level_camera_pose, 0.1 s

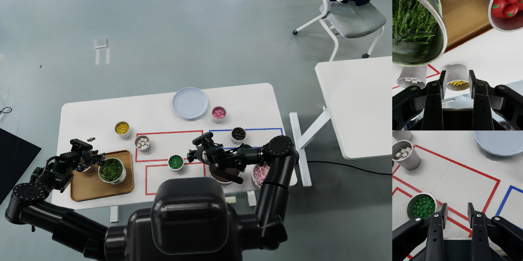R -28 1178 422, -39 80 45, 84 11 54, 35. L -468 1179 405, 18 84 51, -92 -4 40, 34. Camera 1313, -2 91 40, 100 2 0
R493795356461580545584511554035 L383795351518584551408496540034

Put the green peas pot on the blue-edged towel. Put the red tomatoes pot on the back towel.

R486798354460580544582511555036 L376796346517583553409493541036
